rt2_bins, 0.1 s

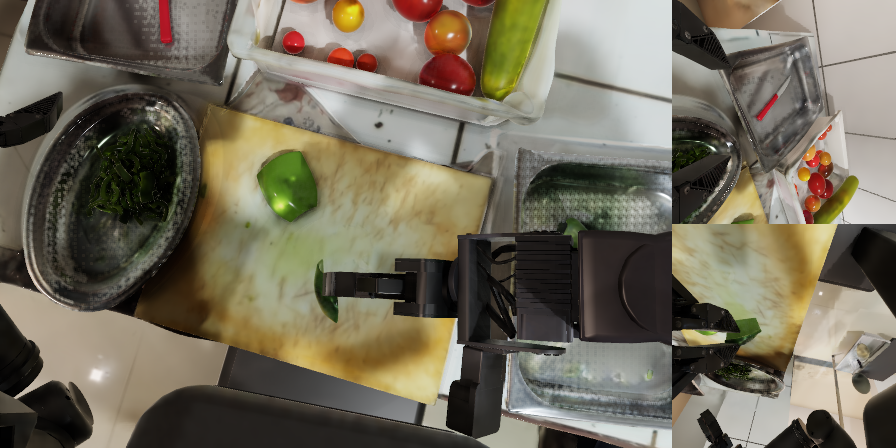R 221 18 132, -10 70 -71, -22 68 70, 14. L 374 444 134, 76 -30 -58, -37 -93 1, 103. Camera 168 5 770, 19 5 -98, 27 -96 0

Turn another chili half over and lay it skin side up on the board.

0 127 139 125 139 132 129 227 128 128 128 128 128 128 0
